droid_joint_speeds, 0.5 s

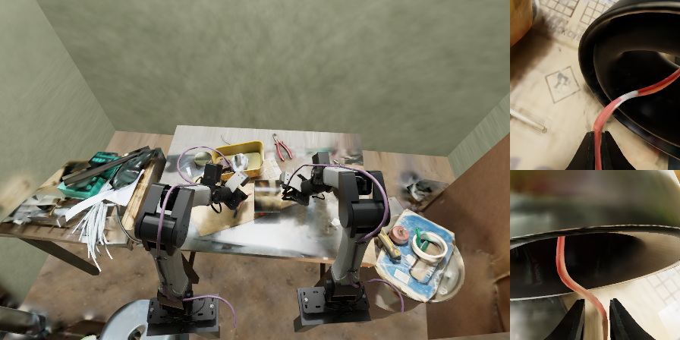R joints -1 111 61 -29 -43 -74, 357 -122 49, 15 69 -71, 97 -22 -1, 16. L joints -15 109 53 -2 35 22, 366 33 44, 27 -66 -70, -77 -58 25, 4. Camera -132 20 933, 57 -3 -82, -6 -100 0

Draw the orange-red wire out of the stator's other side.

[0.00, 0.00, 0.00, 0.00, 0.00, 0.00, 1.00, 0.00, 0.00, 0.00, 0.00, 0.00, 0.00, 1.00]
